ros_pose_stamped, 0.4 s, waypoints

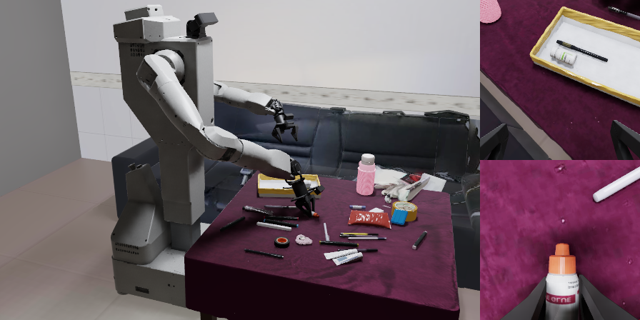R 660 -109 16, 49 -15 -86, -30 -95 0, 26. L 447 359 189, 50 -57 -65, -75 -66 0, 89. Base. Head 0 60. Camera 923 -1808 880, -31 89 -34, 95 33 0
right_pose: {position: {x: 0.6597, y: -0.1094, z: 0.0162}, orientation: {x: 0.953, y: -0.148, z: 0.261, w: 0.038}}
right_gripper: {position: 0.0263}
left_pose: {position: {x: 0.4474, y: 0.3586, z: 0.1887}, orientation: {x: 0.827, y: -0.375, z: 0.381, w: 0.173}}
left_gripper: {position: 0.0893}
base: {forward: 0.0000, left: 0.0000, turn_left: 0.000}
head: {pan: 0.000, tilt: 1.048}

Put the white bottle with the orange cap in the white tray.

right_pose: {position: {x: 0.6601, y: -0.1100, z: 0.0168}, orientation: {x: 0.953, y: -0.149, z: 0.260, w: 0.040}}
right_gripper: {position: 0.0180}
left_pose: {position: {x: 0.4474, y: 0.3581, z: 0.1878}, orientation: {x: 0.828, y: -0.373, z: 0.382, w: 0.173}}
